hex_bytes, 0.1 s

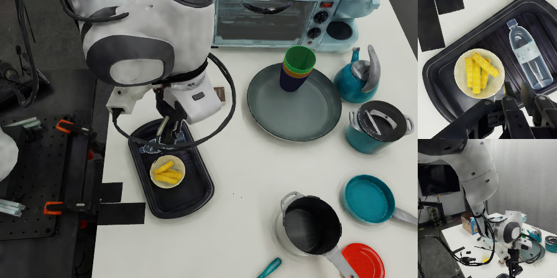R -76 586 293, -15 98 -11, 15 14 98, 16. Camera 692, 1 90 44, 100 -1 0

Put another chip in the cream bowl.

7DF76A81380E8167EFD12
